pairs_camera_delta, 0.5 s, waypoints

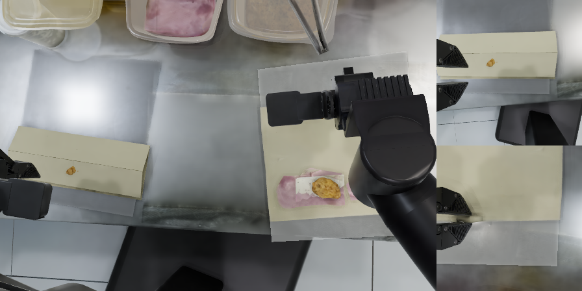R 214 -77 842, 12 -10 99, -9 -99 -8, 10. L -316 63 801, 13 6 99, -16 99 -4, 20. Camera 878, -13 -6 -99

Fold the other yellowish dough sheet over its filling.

R: position x=-4 y=+12 z=-41 rotation rx=+0.5 ry=+0.0 rz=-0.4 grip=-3 | L: position x=+0 y=-1 z=+0 rotation rx=-0.1 ry=+0.1 rz=-0.1 grip=+1
